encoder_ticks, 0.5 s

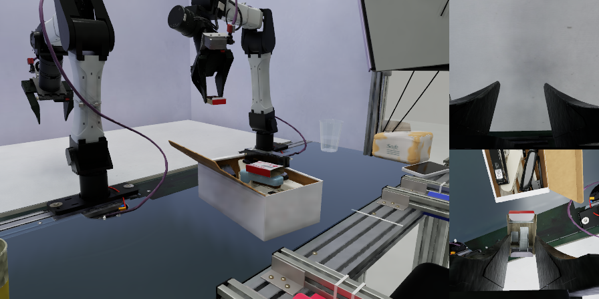R joints 97 97 104 -80 -30 -56, -102 23 241, -53 19 -83, 38 92 -3, 39. L joints -4 78 65 -41 1 0, 335 285 165, 59 -5 -80, -8 -100 0, 70. Camera -767 615 331, 70 -67 -25, -69 -72 0
3154,3156,3237,1143,1704,1416,39,2000,2940,2793,1587,2065,2051,70

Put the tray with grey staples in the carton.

3333,3406,3475,1062,1667,1216,28,2000,2940,2793,1587,2065,2051,70
